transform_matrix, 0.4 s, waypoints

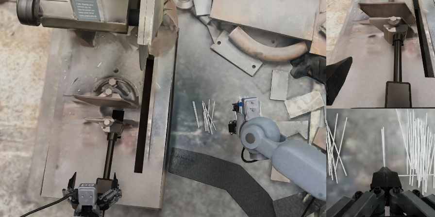R 407 -240 39, 34 -4 -94, -11 -99 0, 1. L 304 199 229, 81 -16 -57, -19 -98 0, 101. Camera 108 54 1434, 27 -5 -96, -18 -98 0
right matrix: 0.936 -0.105 0.335 0.407 -0.099 -0.994 -0.037 -0.240 0.337 0.001 -0.941 0.039; gripper: 0.001
left matrix: 0.561 -0.192 0.805 0.304 -0.107 -0.981 -0.159 0.199 0.821 0.003 -0.571 0.229; gripper: 0.101

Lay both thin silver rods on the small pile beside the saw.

right matrix: 0.939 -0.074 0.336 0.427 -0.069 -0.997 -0.027 -0.154 0.337 0.002 -0.942 0.019; gripper: 0.000
